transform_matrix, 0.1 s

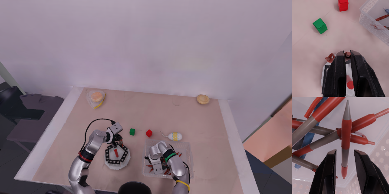R 316 -61 31, 5 4 -100, -33 95 2, 24. L 384 132 185, 42 -51 -75, -76 -65 2, 8. Camera -46 -31 991, 68 3 -73, 6 -100 1
right matrix: -0.944 -0.326 0.054 0.316 -0.324 0.945 0.039 -0.061 -0.064 0.019 -0.998 0.031; gripper: 0.024
left matrix: 0.492 -0.760 0.424 0.384 -0.561 -0.649 -0.514 0.132 0.666 0.015 -0.746 0.185; gripper: 0.008

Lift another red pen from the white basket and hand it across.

right matrix: -0.946 -0.319 0.051 0.315 -0.318 0.948 0.032 -0.062 -0.058 0.014 -0.998 0.028; gripper: 0.023
left matrix: 0.491 -0.759 0.428 0.383 -0.555 -0.651 -0.518 0.133 0.672 0.017 -0.741 0.185; gripper: 0.000
